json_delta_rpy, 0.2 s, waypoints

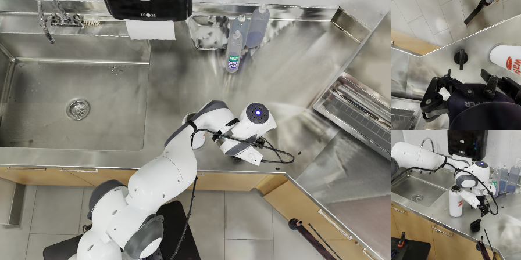R 599 281 137, 1 2 -100, -72 70 1, 88. Camera 300 9 1421, 11 28 -95, 93 -36 0

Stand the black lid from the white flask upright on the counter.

{"arm": {"position": {"x": -4.9, "y": -4.4, "z": 7.5}, "rotation": {"roll": -1.2, "pitch": 0.8, "yaw": -0.5}}}
